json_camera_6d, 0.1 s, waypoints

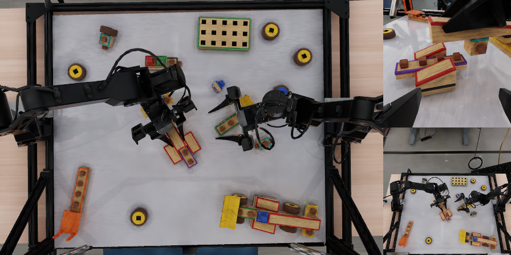R 70 -8 786, -91 24 32, -26 -96 -1, 72. L -41 35 757, 44 75 50, 86 -50 0, 31. Camera 858, 0 0 -100
{"right": {"position": [0.070, -0.008, 0.786], "rotation": [-0.309, 0.095, -0.946, -0.262, -0.965, -0.011], "gripper": 0.072}, "left": {"position": [-0.041, 0.035, 0.757], "rotation": [-0.250, -0.434, 0.866, 0.863, -0.505, -0.004], "gripper": 0.031}}

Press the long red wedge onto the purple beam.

{"right": {"position": [0.067, -0.008, 0.783], "rotation": [-0.285, 0.082, -0.955, -0.236, -0.972, -0.013], "gripper": 0.062}, "left": {"position": [-0.040, 0.037, 0.767], "rotation": [-0.253, -0.430, 0.867, 0.863, -0.504, 0.001], "gripper": 0.000}}
